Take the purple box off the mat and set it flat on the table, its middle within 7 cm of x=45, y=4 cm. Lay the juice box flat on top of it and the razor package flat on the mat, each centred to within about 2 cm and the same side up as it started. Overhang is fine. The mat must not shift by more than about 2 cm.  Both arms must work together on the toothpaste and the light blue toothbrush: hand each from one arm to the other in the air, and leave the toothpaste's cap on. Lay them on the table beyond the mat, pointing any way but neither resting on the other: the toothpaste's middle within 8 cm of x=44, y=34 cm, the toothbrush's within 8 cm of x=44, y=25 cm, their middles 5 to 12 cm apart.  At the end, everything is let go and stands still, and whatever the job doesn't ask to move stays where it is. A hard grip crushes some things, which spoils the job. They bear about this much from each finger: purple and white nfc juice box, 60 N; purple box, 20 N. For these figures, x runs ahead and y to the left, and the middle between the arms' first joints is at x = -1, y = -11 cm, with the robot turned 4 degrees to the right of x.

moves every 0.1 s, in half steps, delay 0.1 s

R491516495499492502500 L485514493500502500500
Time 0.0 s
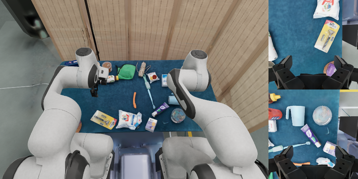C558 R572701369500600502499502400085e570619249 L447703373500600502495502400085e444619253

R483532490497482505500 L469530486500504500500
R473546486496476507500 L453544481501506498500
R472548488496476507500 L453544481501508498500
R471548487496476507500 L453542481500508500500
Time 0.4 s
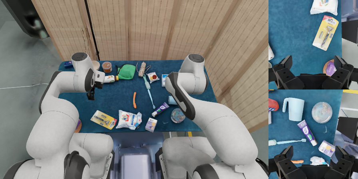C558 R568707367497600499513500401085e572619249 L441709370501600501492501400085e443620252

R472550485496474507500 L453542481500508500500
R473548486496474507500 L453544481499508497500
R472548488496474507500 L453546481499506497500
R472548488496474507500 L453544481500506500500
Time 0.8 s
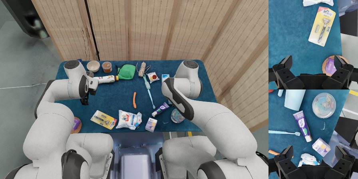C558 R562718363493600495533497405085e575618252 L431718365502600500486501401085e443620251

R472550485496474507500 L453546481500508500500
R472550485495476509500 L451544480501508498500
R471548487495476509500 L450546481501508498500
R472548488496474507500 L452544482500506500500
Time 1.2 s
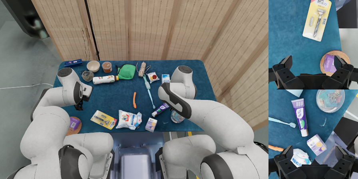C558 R556728360490599490550496414085e577616258 L422728361503600500481501402085e443620253

R471548487496474507500 L453546481498506499500
R472550485496474507500 L450546481498508499500
R473550486496474507500 L450546481500508500500
R473548486496474507500 L453544481500508500500
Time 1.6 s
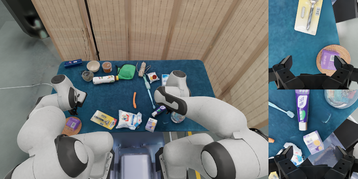C558 R551738356488598484567496426085e578613267 L412737356503600499476500403085e442617258

R471548487496476507500 L454544479501508498500
R474544489496478507500 L453544481501506498500
R477542488496478507500 L453544481500506500500
R480536490496480507500 L458540484498506499500
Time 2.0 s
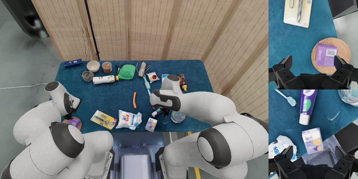C558 R545748353487597479580497440085e577612277 L402746352504600499471500404085e440614266

R481532493497484505500 L463534487500506500500
R488520497499492502500 L478518494
R490516496499492502500 L484516495
R491516495498490503500 L482516491498504499500
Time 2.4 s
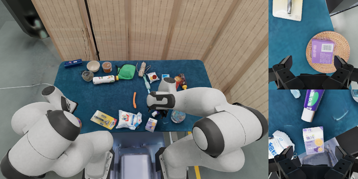C558 R542753352487596476586498448085e574611285 L396752350504600499468500405085e437613274

R490518494498492503500 L479518492
R491516499499494502500 L485514498
R492510498499494502500 L491510499e486500508
R492510498 L489512495e486500508
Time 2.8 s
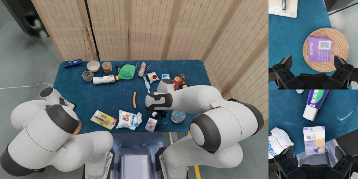C558 R540756350487596474589499454085e573611289 L393755348505600498466500406085e435612278

R496510500499496502500 L488508497500502500500
R496510500 L489508498
R494510499499496502500 L490510496
R492510498499494502500 L489510495500502500500
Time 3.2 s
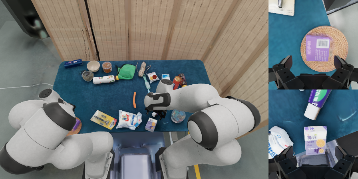C558 R539758350487595473590500456085e571611291 L391757347505600498466499406085e433612279

R496508500 L493506500
R499504502 L498502503
hold
hold
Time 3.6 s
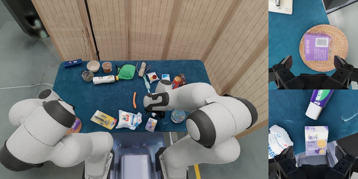C558 R539759350487595472591500458085e570611293 L390758347505600498465500406085e433612282

hold
R500514488 L501518494500502500500
R499530478 L504534486
R498546473 L508550484500502500500
R494550475500498500500 L506552490
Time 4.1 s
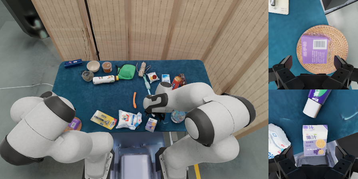C558 R539763347487595472591500458085e569612295 L391762345505600497464499407085e432612287

R492548483 L504550498
R492548486 L503548499
R494540491 L503540502
R494534491 L502534501
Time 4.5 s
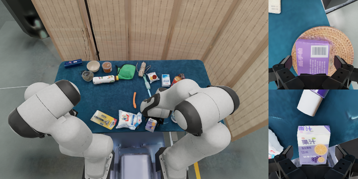C558 R538773343487595472591500459085e562614304 L392772344505600497464499407085e431614305

R493520496 L501522503
R495512497 L501514503
R497504501500500500475 L499504502503502499478
R498504499500500500475 L500502500501502498478
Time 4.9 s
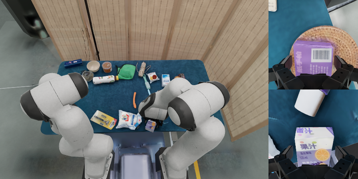C558 R537777342487595472591500459083e558615309 L392776344505600497463499407083e434616316

R498504499500500500478 L501502498500500500482
R498502499500500500488 L502500501500500500491
hold
hold
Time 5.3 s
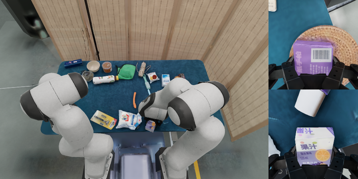C558 R537777342487595472591500458060e558615308 L392777344505600498463500407063e434616316

R500484500 L500492500
R500466500 L499484502
R500446500 L497472505
R501440498 L499466506
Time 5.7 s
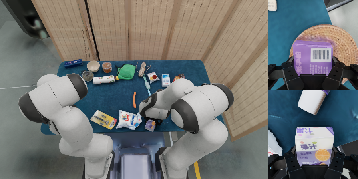C558 R536773342487595472591500459060e561614305 L391775344504600497463499407063e433615313

R499448506 L498468503
R495458511 L499476502
R497468512 L499484502
R498472508 L499488502
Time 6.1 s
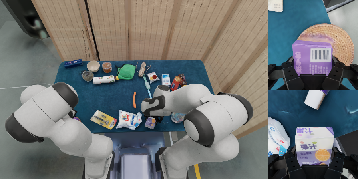C558 R535763344487595472591500459060e569611294 L390769345505600498463500407063e430613299

R500480504 L500490504
R498484503 L499490502
R500488504 L499492502
R499484506 L499490502
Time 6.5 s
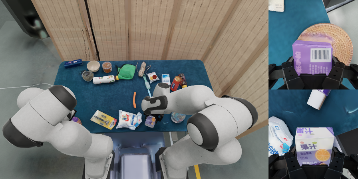C558 R535760345487595472591500459060e571611291 L390768345504600498463500407063e430613296

R499482506 L499490502
R500482504 L499490502
R498484503 L501492503
R499490502 L500494500
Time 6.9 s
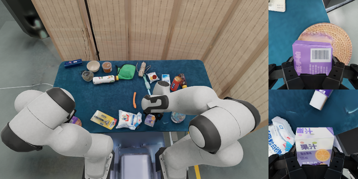C558 R534757346487595472591500459060e572611289 L390766346505600498463500407063e429613293

R502494501
R503496499
R503496499
hold
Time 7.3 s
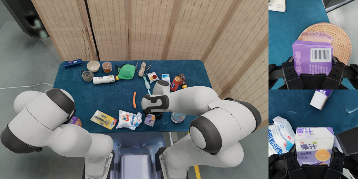C558 R534756346487595472591500459060e572611288 L390766346504600498463500407063e429613292

hold
hold
L519500514500496500500
L540502527500494500500
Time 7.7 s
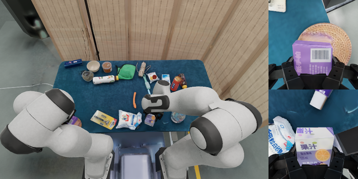C558 R534756346487595472591500459060e572611288 L391765346505600498464500407063e430612292

L556504539500494500500
L557504542500492500500
L555504541500490500500
L557506542500490500500
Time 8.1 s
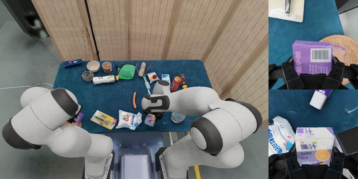C558 R534756346487595472591500459060e572611288 L401766353505600498468500405063e431612295

L556506539500492500500
L556506539500492500500
L555504541502492501500
L555504543502492501500
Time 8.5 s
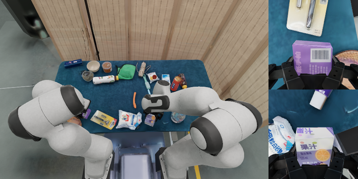C558 R534756346487595472591500458060e572611288 L413766361506600498474500403063e434612300

L557506542500490500500
L555506543500490500500
L554504542499492502500
L555504541499492502500
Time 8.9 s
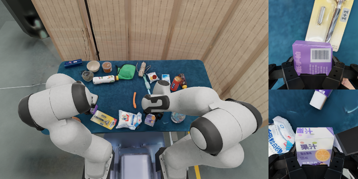C558 R534756346487595472591500458060e572611288 L427767371505600499481500402063e440613307

L555504541500490500500
L557506542500492500500
L557506542500492500500
L557506542500490500500
